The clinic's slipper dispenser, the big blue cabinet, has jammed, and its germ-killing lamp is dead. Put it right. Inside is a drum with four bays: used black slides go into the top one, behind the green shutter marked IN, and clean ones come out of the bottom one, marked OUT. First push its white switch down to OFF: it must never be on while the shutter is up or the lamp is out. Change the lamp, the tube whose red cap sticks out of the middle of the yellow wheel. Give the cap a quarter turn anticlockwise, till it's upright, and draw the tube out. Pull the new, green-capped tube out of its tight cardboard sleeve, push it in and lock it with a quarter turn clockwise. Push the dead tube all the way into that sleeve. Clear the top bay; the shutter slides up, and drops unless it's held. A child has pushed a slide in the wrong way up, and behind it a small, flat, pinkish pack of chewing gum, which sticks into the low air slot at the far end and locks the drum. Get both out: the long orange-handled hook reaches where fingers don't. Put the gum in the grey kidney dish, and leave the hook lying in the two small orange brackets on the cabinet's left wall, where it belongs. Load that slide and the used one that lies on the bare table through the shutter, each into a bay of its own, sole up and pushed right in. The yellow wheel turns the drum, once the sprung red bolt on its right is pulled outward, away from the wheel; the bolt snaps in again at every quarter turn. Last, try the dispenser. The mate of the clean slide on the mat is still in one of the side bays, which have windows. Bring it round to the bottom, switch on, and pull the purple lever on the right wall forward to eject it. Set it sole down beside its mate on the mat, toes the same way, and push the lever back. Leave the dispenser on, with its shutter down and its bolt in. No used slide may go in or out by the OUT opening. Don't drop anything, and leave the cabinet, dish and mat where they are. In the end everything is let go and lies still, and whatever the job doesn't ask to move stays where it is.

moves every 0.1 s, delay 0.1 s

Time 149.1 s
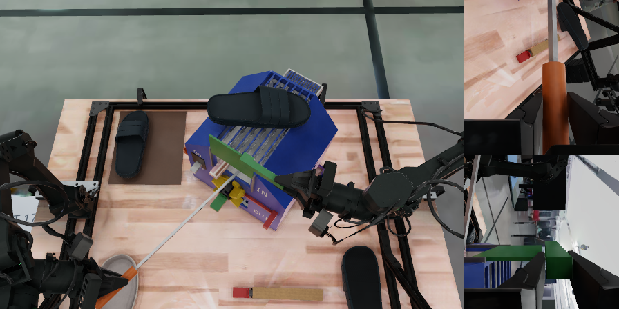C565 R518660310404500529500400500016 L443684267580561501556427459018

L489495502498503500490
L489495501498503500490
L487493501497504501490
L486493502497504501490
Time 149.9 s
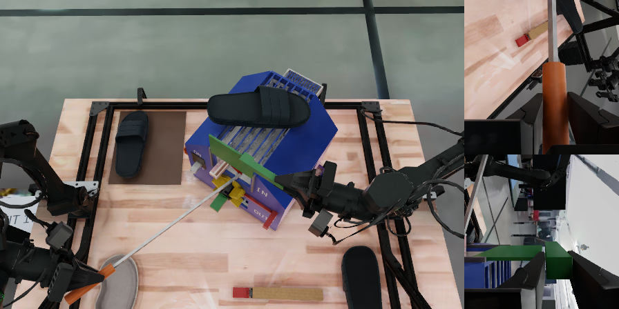C565 R518660310404500529500400500016 L433679268579561488552425459018

L488494501498503500490
L489494502497503500490
L487494501497504500490
L486494502497504500490
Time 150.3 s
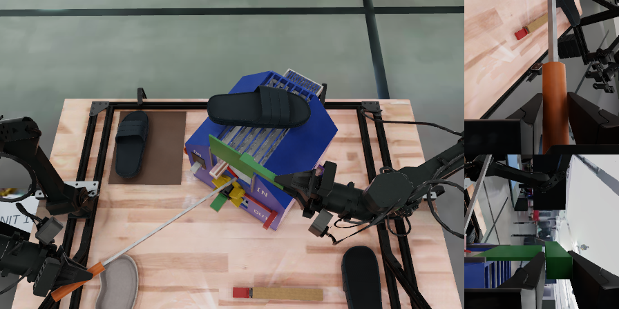C565 R518660310404500529500400500016 L428676269578560482550423459018

L487494501497504500490
L487493501497504500490
L486493502498504500490
L486493502498504500490
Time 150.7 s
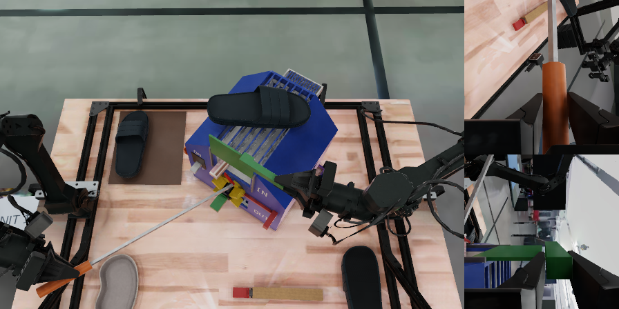C565 R518660310404500529500400500016 L423674269577559476548422460018

L490494501497503500490
L494497498501504495490
L497499495506506489490
L498500493509507485490
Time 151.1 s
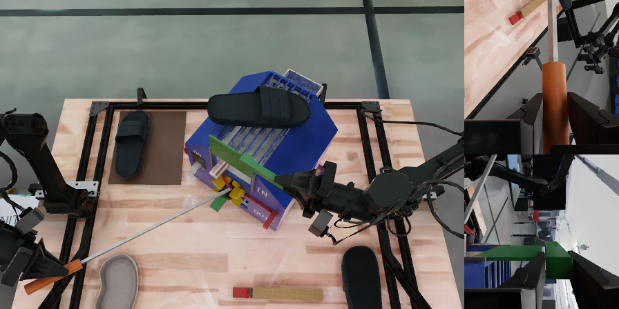C565 R518660310404500529500400500016 L420672269579554472540420456018

L500500493509507484490
L501501494509507484490
L501501494509507484490
L503498498507504485490
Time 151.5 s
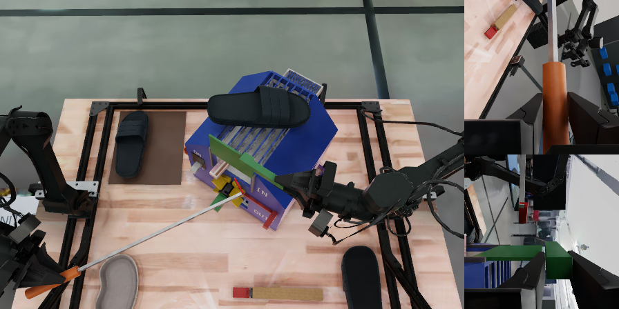C565 R518660310404500529500400500016 L420673266587539469516420443018

L504495502505502487490
L508488512500498490490
L511483521496495491490
L514477531492491493490
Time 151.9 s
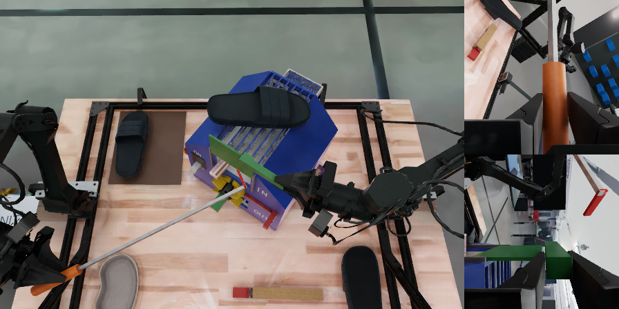C565 R518660310404500529500400500016 L423668270592525471504419442018

L516473537488488495490
L518470540486487496490
L517470540486487496490
L517470540486487496490
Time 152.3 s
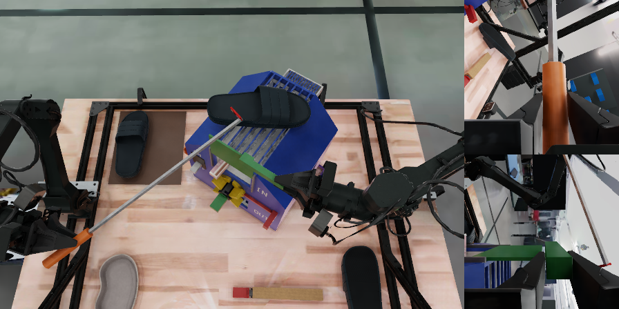C565 R518660310404500529500400500016 L431657284598515484507409458018

L517469541486487496490
L517469541486487496490
L516470540487488496490
L516470539486488496490
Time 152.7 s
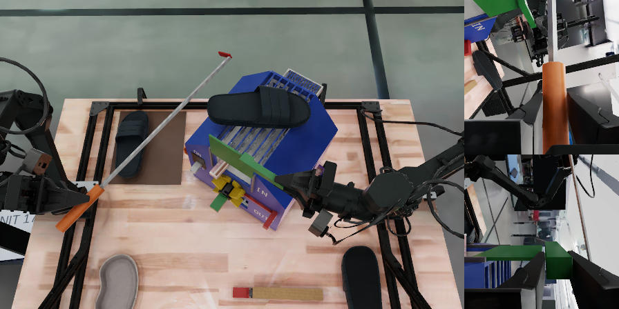C565 R518660310404500529500400500016 L438644301600508501508403478018

L516469539486487495490
L516470538486488495490
L515468540486488495490
L516469538486488495490
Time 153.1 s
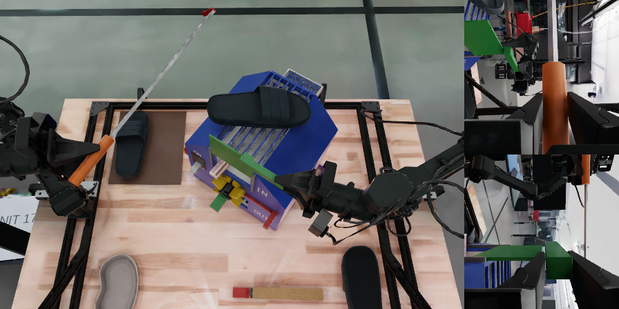C565 R518660310404500529500400500016 L444631318598503518503400500018

L516470537487488496490
L509481521492493497490
L503494506497498499490
hold
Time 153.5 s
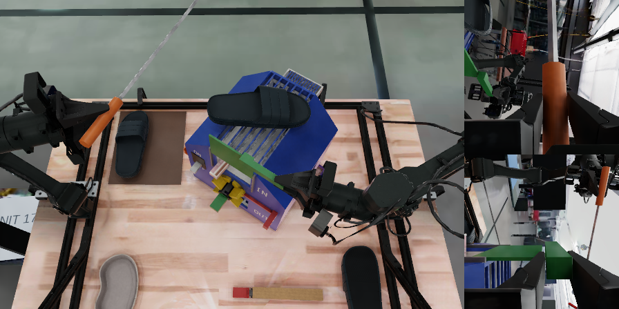C565 R518660310404500529500400500016 L448624327596502528498401513018

hold
hold
hold
L502503500502501501490
L507513502506500504490
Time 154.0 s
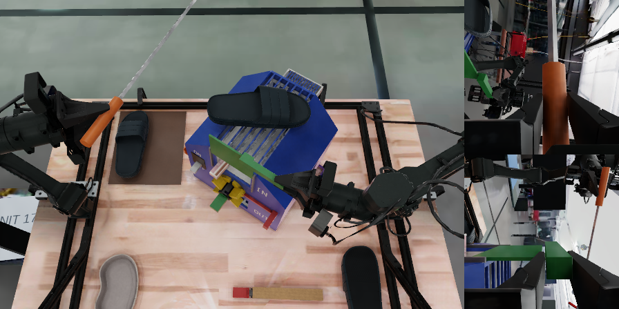C565 R518660310404500529500400500016 L448624327596503528499401512018

L514527504511500509490
L519542507515500514490
L522555512518500518490
L522567517520501521490
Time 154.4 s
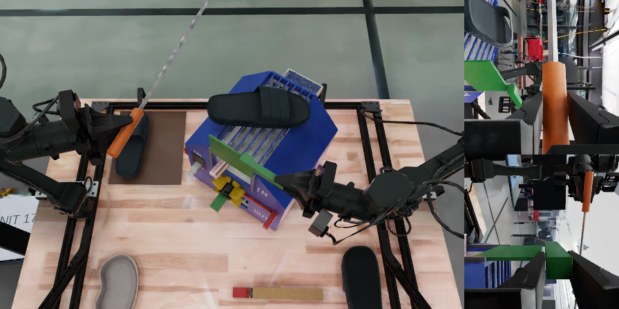C565 R518660310404500529500400500016 L457641330594515530518402492018

L518575523519502523490
L512581527517503524490
L505584530514504523490
L497584529512505522490
